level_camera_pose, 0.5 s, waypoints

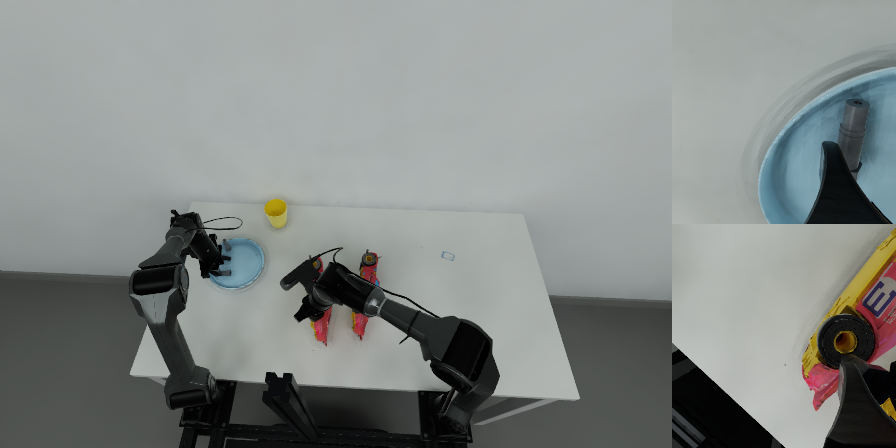R -54 842 345, -19 96 20, 73 0 68, 20. L -373 981 521, 11 99 -5, -6 6 100, 35. Camera 1023, -1 82 57, 100 1 0
R486710336481596520573500568020 L407745380511599495494506600035

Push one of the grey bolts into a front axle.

R485714338480596521573501568008 L408751379512599494496507600036
